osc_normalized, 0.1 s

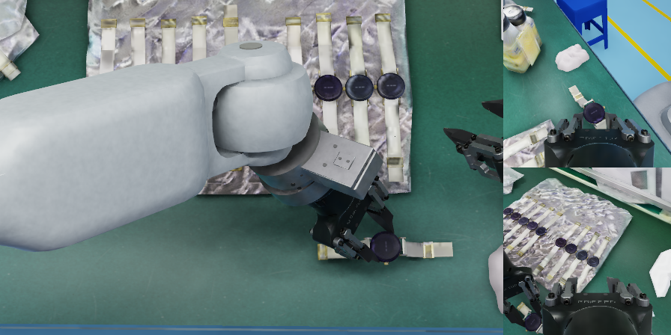R 521 -223 169, 47 33 -82, 57 -82 0, 48. L 406 -150 57, -29 -51 -81, -87 49 0, 35. Camera 309 -8 855, 23 1 -97, 1 -100 -1

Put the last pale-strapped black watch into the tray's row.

[0.000, 0.000, 0.000, 0.000, 0.000, 0.000, 0.07, 0.018, 0.006, 0.076, -0.001, -0.003, 0.006, 0.56]
